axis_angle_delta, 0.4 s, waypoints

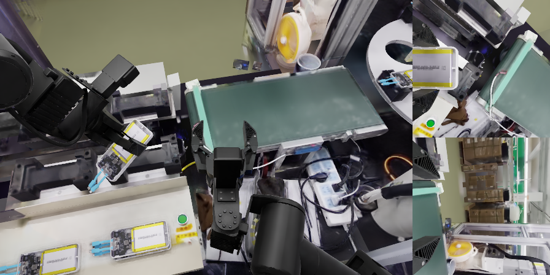R 487 77 361, 98 13 -14, 14 -99 0, 91. L 433 291 318, 30 -20 -93, -56 -83 -1, 68. Camera 139 70 853, 52 8 -85, 15 -99 0

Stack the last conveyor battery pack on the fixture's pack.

right position: 0.0 0.0 0.0; gripper: 9.1
left position: -5.1 3.3 -1.1; rotation: 0.23 0.34 -0.91 8.3; gripper: 4.9
